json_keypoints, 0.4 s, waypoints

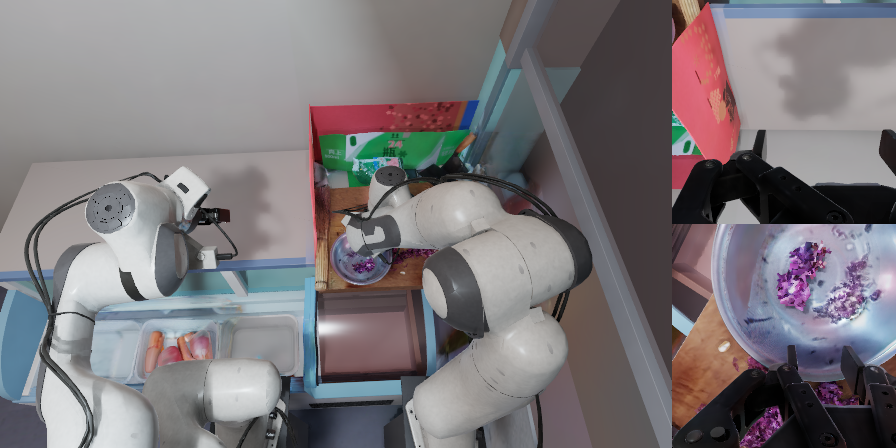R 446 -101 94, 3 1 -100, 80 60 3, 40. L 345 314 405, 48 0 -88, -3 100 -2, 87. Camera -102 -1 1136, 51 2 -86, 0 -100 -2
{"right": {"points": [442.3, -102.8, 214.0, 421.7, -119.4, 93.2, 469.5, -83.4, 94.9]}, "left": {"points": [286.9, 313.5, 510.2, 342.8, 367.2, 404.1, 346.5, 260.2, 405.9]}}

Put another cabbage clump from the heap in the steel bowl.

{"right": {"points": [526.2, -148.8, 195.4, 501.9, -167.7, 75.6, 548.7, -130.2, 75.2]}, "left": {"points": [286.9, 313.5, 510.2, 342.8, 367.2, 404.2, 346.5, 260.2, 405.9]}}
